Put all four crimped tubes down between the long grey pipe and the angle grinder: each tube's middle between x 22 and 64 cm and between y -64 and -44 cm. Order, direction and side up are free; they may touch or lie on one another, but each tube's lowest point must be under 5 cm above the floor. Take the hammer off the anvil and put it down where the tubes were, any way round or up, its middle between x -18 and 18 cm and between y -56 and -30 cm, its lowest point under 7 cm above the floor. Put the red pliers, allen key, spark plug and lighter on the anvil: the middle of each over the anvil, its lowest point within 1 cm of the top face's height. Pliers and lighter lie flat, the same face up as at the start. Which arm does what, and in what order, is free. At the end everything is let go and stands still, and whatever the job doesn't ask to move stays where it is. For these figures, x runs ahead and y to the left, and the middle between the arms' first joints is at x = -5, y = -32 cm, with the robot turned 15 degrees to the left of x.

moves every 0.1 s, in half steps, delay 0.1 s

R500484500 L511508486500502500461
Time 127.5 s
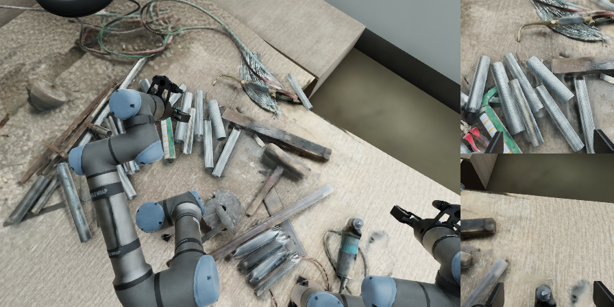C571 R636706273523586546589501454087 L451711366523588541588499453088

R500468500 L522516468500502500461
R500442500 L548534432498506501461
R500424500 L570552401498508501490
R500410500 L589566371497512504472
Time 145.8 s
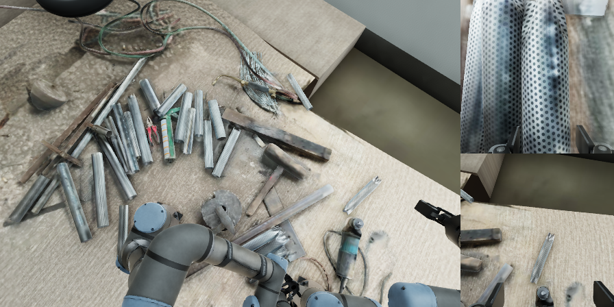C571 R636679273523586546589501454087 L532807226484585551553551432059

L499500503499500498460
L499498503499500498460
hold
L502496499500500500460
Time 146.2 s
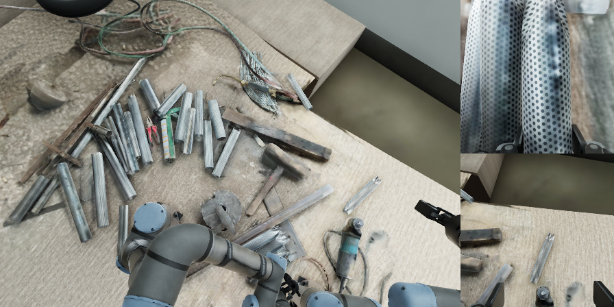C571 R636679273523586546589501454087 L532808226484585550553550432047

L502496499500500500460
L502496499500500500460
L502498499500500500460
hold
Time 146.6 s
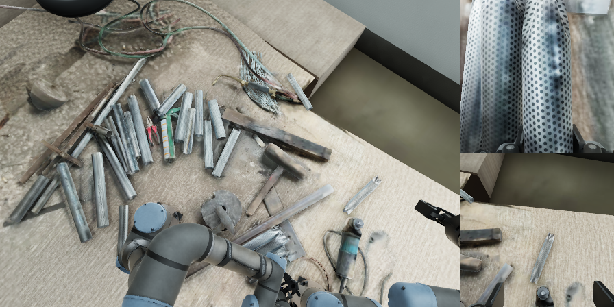C571 R636679273523586546589501454087 L532808226484585550553550432046

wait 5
L506498490493500495490
L513498482486500489490
L523486470476500483490
L528476463470500477490
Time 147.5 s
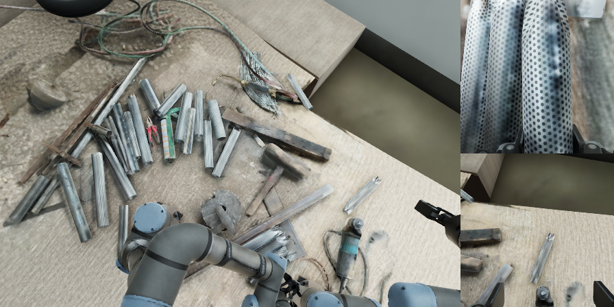C571 R636679273523586546589501454087 L533807225486586548554547430046

L529430465467500476490
L529386469467500474490
L556372505467502476490
L584370540468504478490
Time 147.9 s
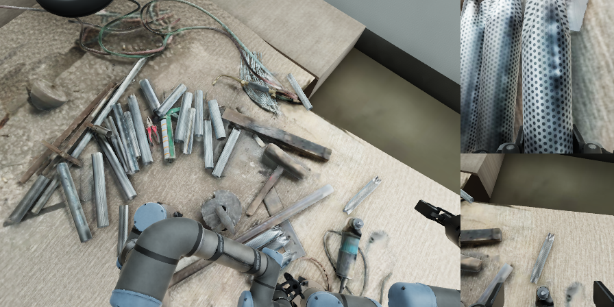C571 R636679273523586546589501454087 L537800221495593537558533425046

L617404579473506482490
L644436608477506485490
L661464629479508486490
L669482640480508488490
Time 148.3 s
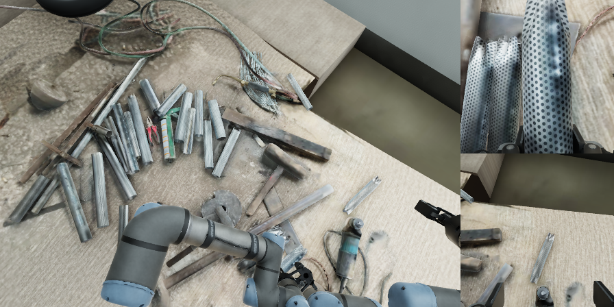C571 R636679273523586546589501454087 L549788228503597525558519421046

L672494645481508490490
L675498648481508490490
L674506649483508489490
L673512647483508489490
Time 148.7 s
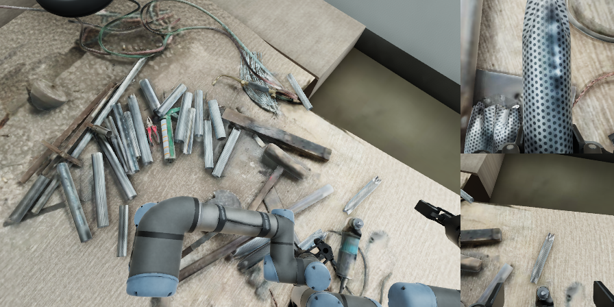C571 R636679273523586546589501454087 L570786245508598517557510418046

L648538626486508491490
L621562604487506493490
L584584571491504496490
L553600547495502498490
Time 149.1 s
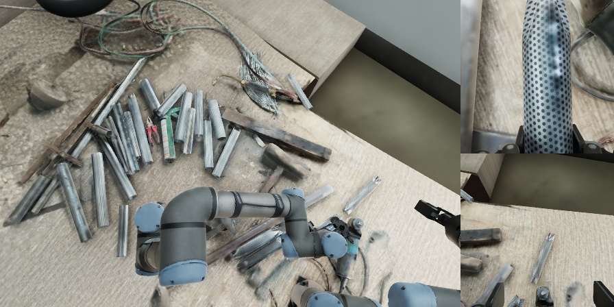C571 R636679273523586546589501454087 L588790260512599511554502416046

L529592526
L516580514
L505564506
L501552502
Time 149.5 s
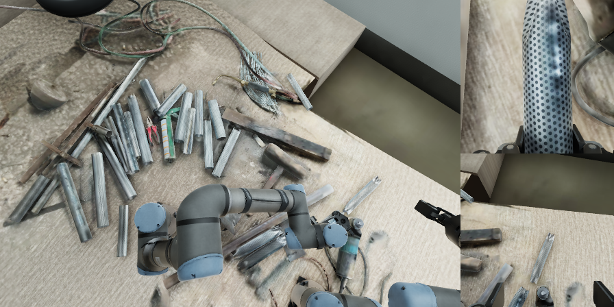C571 R636679273523586546589501454087 L593800265513599509554500416046

L498538501
L498530501
L498522501500500500514
L497516499500500500513
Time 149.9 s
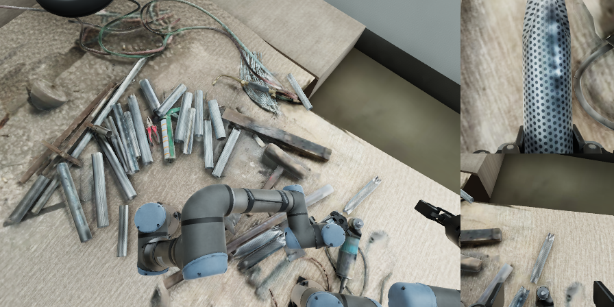C571 R636679273523586546589501454087 L594804265513599509554500416046

L497512499500500500513
L497508499500500500513
L497508499500500500512
L497506499
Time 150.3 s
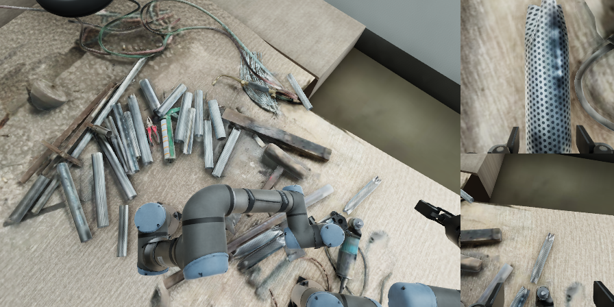C571 R636679273523586546589501454087 L594805265514599509554500416059

L497504499
hold
hold
hold
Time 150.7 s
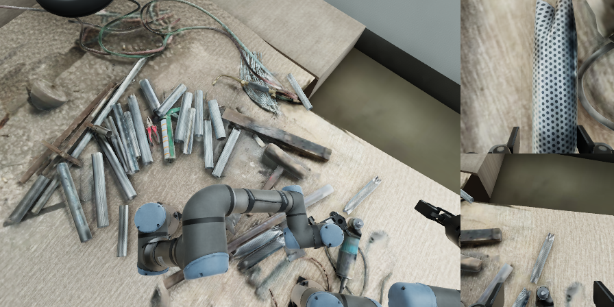C571 R636679273523586546589501454087 L593806265514599509554500416059

L495484498
L495466498
L479426490
L467386483503500501500
L429380467507500505500
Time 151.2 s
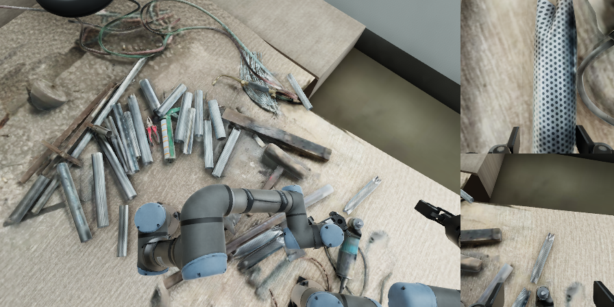C571 R636679273523586546589501454087 L592803264513599509554500416059

L393386454514498509500
L357414441520498512500
L335438432523496513500
L321458428525496514500
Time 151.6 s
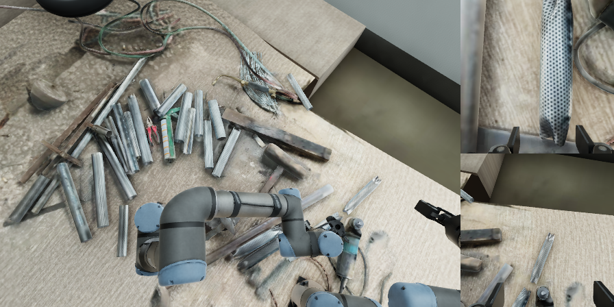C571 R636679273523586546589501454087 L581790259509599513554506416059

L314470427526496516500
L311476426526496516500
L309478426526496516500
L315486429526496516500
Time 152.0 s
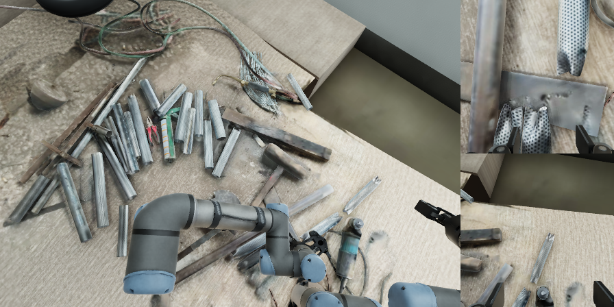C571 R636679273523586546589501454087 L559787250502597524555519418059

L320496431526496516500
L361514448522498511500
L398530463515498508500
L437528478509500504500
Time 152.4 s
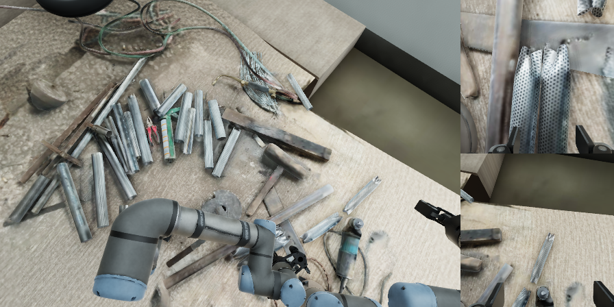C571 R636679273523586546589501454087 L538787242496594534554530422059

L467520488
L484510495
L494502497
hold
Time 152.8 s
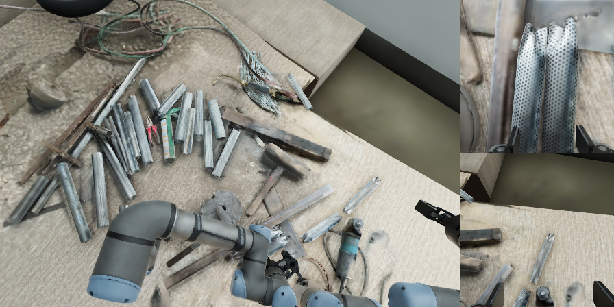C571 R636679273523586546589501454087 L532790240494593536554534423059

hold
L502496499
L503496501
L503496501
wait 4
L504510503504500507500
L506520503506500512500
L512544505515502524500
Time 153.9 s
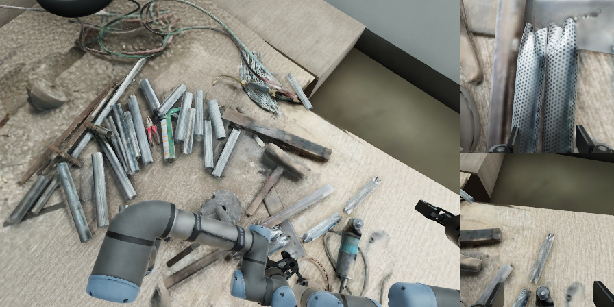C571 R636679273523586546589501454087 L532790240494593537554534423059

L516564510520504535500
L515576508518504531500
L513582507515504528500
L507576505509502518500
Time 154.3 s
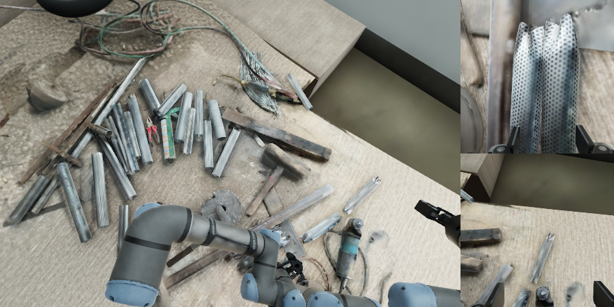C571 R636679273523586546589501454087 L534796241484589543549545425059

L505568504506502511500
L500556504503502505500
L497544508
L495534507
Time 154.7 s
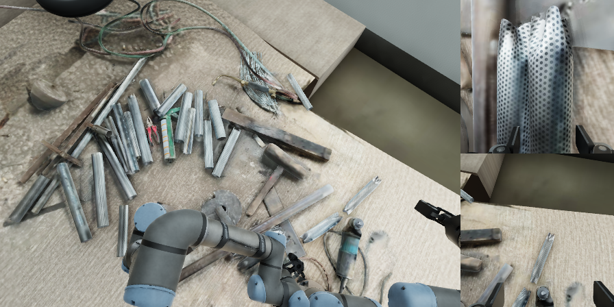C571 R636679273523586546589501454087 L535804242480587545545549426059

L493528508
L493520508
L494516505
L495510503501500502460
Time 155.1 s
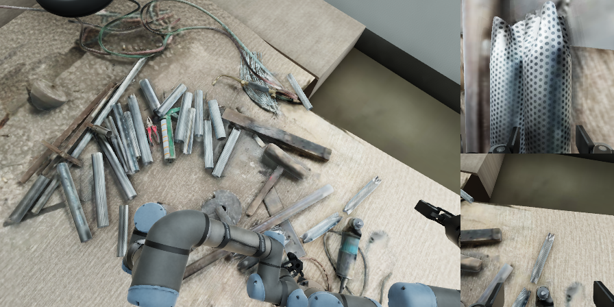C571 R636679273523586546589501454087 L535807243480587546545549426059

L496508500501500502460
L496506500501500502460
L496504500
L496504500501500502460
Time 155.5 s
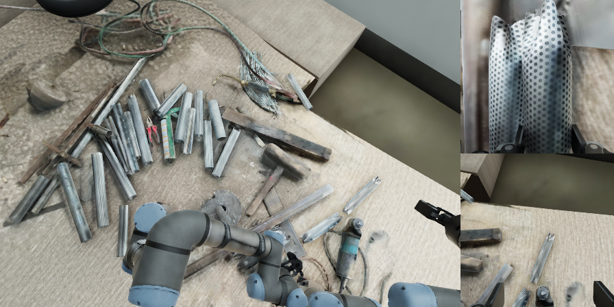C571 R636679273523586546589501454087 L535807243480587546545550426047

L496504500501500502460
L496504500501500502460
L496504500501500502460
L496504500
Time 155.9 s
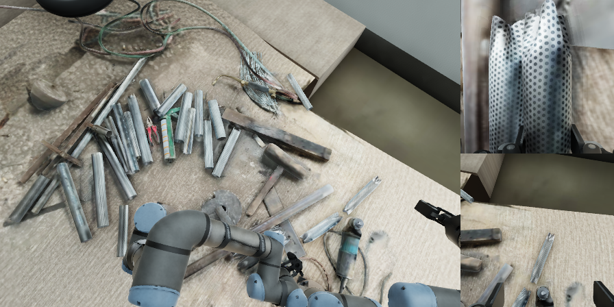C571 R636679273523586546589501454087 L535807243480586546545550426046

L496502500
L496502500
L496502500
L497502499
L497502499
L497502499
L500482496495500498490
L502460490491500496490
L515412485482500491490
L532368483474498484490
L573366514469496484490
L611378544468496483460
